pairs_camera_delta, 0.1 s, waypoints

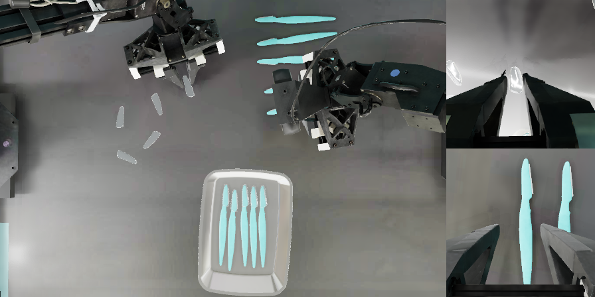R 139 -70 821, -32 7 94, -17 -99 1, 31. L -66 -122 843, 12 40 91, 96 -29 0, 13. Camera 870, -2 -1 -100

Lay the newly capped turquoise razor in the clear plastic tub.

R: position x=-1 y=-2 z=+4 rotation rx=-0.5 ry=+0.1 rz=+1.1 grip=+1 | L: position x=+2 y=+4 z=-8 rotation rx=+0.1 ry=+0.6 rz=+0.4 grip=-13
